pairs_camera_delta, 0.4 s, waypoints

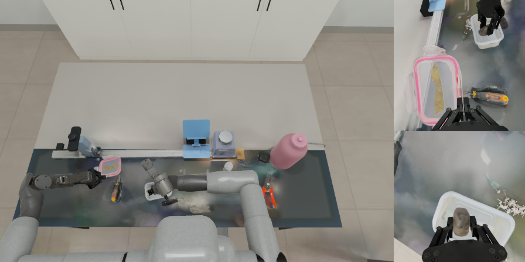R -206 287 1194, -29 30 91, 80 -44 40, 29. L -430 215 1130, 70 5 71, 16 96 -22, 2. Camera 1262, 1 -42 -91

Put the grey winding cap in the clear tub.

R: position x=+0 y=+8 z=+13 rotation rx=-0.2 ry=+0.1 rz=+0.0 grip=-29 | L: position x=+0 y=+0 z=+0 grip=-2
